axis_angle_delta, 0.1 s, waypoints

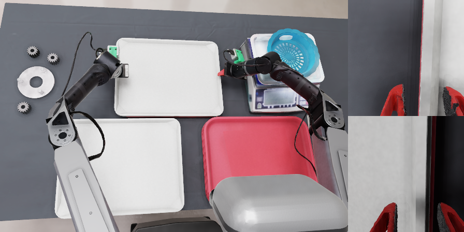R 619 -153 59, 22 38 -90, -3 -92 -40, 24. L 635 291 59, 34 -1 -94, -3 -100 0, 24. Camera 183 206 1010, 27 -14 -95, -7 -99 13

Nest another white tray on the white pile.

right position: 0.1 0.2 -0.5; rotation: -0.50 -0.66 -0.56 0.6; gripper: 2.5
left position: 0.0 -0.1 -0.4; rotation: -0.38 0.83 -0.40 0.4; gripper: 2.5
